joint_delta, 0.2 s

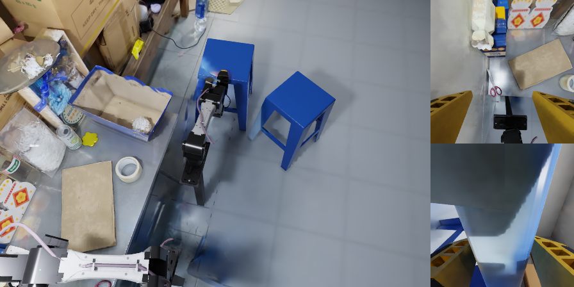R joints -90 191 109 81 -4 -91, 6 -843 -167, 5 -100 0, 0 0 100, 73. L joints 14 77 98 -84 6 12, 270 279 306, 46 1 -89, 2 -100 0, 94. Camera -197 234 1183, 10 -43 -90, -97 -23 0

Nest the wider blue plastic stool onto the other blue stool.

R501502502499501500458
